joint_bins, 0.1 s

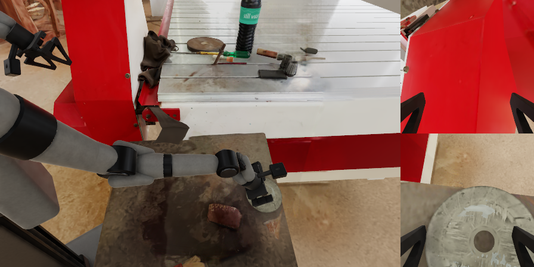R joints -21 -16 40 -73 -17 46 -4, 616 -341 -38, 63 -22 -74, -46 -88 -13, 90. L joints -148 134 -116 -141 -18 -42 -78, 193 242 298, 56 -2 -83, -50 79 -36, 89. Camera 194 -525 599, 43 58 -69, 82 -57 2

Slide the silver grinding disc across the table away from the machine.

129 127 128 126 127 128 129 255 128 128 128 128 128 128 128 252
